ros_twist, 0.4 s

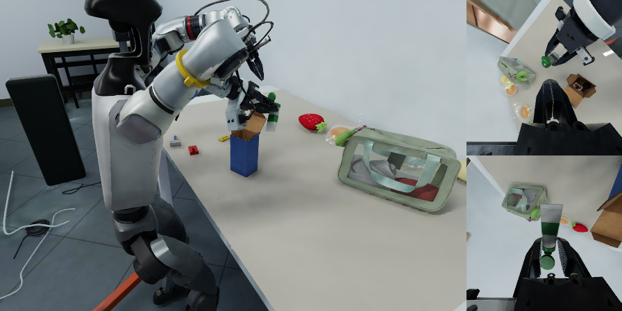R 321 -87 231, 83 -14 -53, -12 90 -43, 24. L 327 -20 300, 9 -68 -73, -78 41 -48, 0. Camera -60 -638 483, 38 77 -50, 90 -45 0

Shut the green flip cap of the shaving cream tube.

right_twist: {linear: {x: 0.022, y: 0.026, z: 0.030}, angular: {x: -0.11, y: -0.12, z: 0.21}}
right_gripper: {position: 0.021}
left_twist: {linear: {x: 0.001, y: 0.002, z: 0.020}, angular: {x: -0.13, y: 0.05, z: 0.06}}
left_gripper: {position: 0.000}
